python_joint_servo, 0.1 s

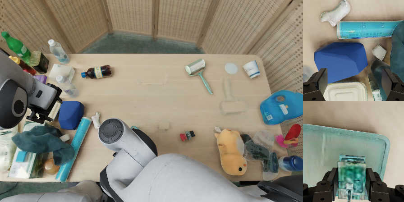R joints 18 -7 40 -160 8 153 131, 214 64 95, 1 -2 -100, -82 57 -2, 32. L joints 2 -36 12 -159 9 122 70, 325 333 245, -1 1 -100, -95 30 1, 63. Camera 114 -36 884, 36 0 -93, 1 -100 0
right.servo_j([0.320, -0.121, 0.692, -2.784, 0.138, 2.676, 2.282])
right.gripper.move(0.032)
left.servo_j([0.034, -0.633, 0.213, -2.768, 0.155, 2.131, 1.219])
left.gripper.move(0.063)

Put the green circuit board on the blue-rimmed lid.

right.servo_j([0.291, -0.033, 0.746, -2.775, 0.063, 2.747, 2.486])
right.gripper.move(0.000)
